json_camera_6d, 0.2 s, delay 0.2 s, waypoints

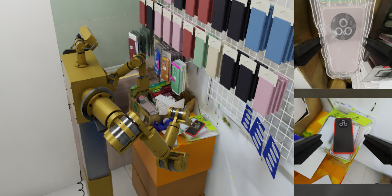R 287 175 1953, 42 26 87, 81 33 -48, 90. L -19 48 2238, 5 86 50, 86 -29 42, 87. Camera 1348, 0 -83 -56
{"right": {"position": [0.287, 0.175, 1.953], "rotation": [0.416, -0.907, 0.069, 0.808, 0.334, -0.485], "gripper": 0.090}, "left": {"position": [-0.019, 0.048, 2.238], "rotation": [-0.505, -0.411, 0.759, 0.862, -0.288, 0.417], "gripper": 0.087}}

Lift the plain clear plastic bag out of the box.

{"right": {"position": [0.287, 0.179, 1.954], "rotation": [0.418, -0.906, 0.068, 0.810, 0.338, -0.479], "gripper": 0.091}, "left": {"position": [-0.022, 0.032, 2.228], "rotation": [-0.508, -0.411, 0.757, 0.860, -0.292, 0.419], "gripper": 0.077}}
